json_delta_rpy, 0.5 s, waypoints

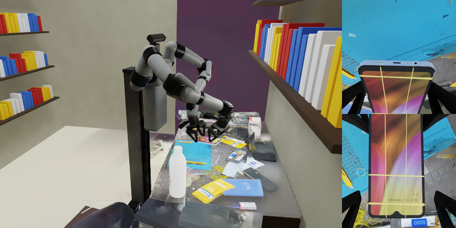R 409 -50 123, -36 14 -92, 29 96 3, 89. L 316 -23 90, 36 -6 -93, 26 97 4, 76. Base. Camera 651 -1326 725, -34 87 -34, 93 37 0

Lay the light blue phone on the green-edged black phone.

{"right": {"position": {"x": 35.9, "y": -0.3, "z": 21.1}, "rotation": {"roll": -0.3, "pitch": -2.2, "yaw": -14.0}, "grip": 1.00}, "left": {"position": {"x": 12.8, "y": 21.8, "z": 0.7}, "rotation": {"roll": -1.0, "pitch": 0.3, "yaw": 7.7}, "grip": 0.39}}
